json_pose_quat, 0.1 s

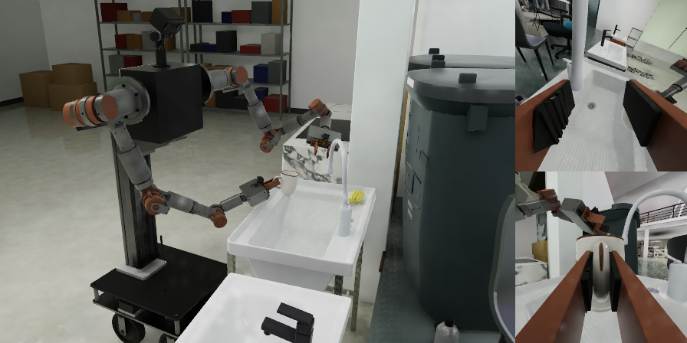R 514 156 112, 65 68 35, 72 -70 2, 12. L 661 299 223, 29 -89 -36, -88 -39 25, 46. Base. Camera 1311 -1437 808, -46 82 -34, 87 49 0
{"right": {"position": [0.514, 0.156, 0.112], "rotation": [0.315, -0.522, -0.229, -0.758], "gripper": 0.012}, "left": {"position": [0.661, 0.299, 0.223], "rotation": [0.392, 0.728, -0.387, 0.408], "gripper": 0.046}, "base": [0.000, 0.000, 0.000]}

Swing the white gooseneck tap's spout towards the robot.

{"right": {"rotation": [0.316, -0.523, -0.229, -0.758], "gripper": 0.000}, "left": {"position": [0.680, 0.303, 0.222], "rotation": [0.395, 0.660, -0.419, 0.482], "gripper": 0.045}}
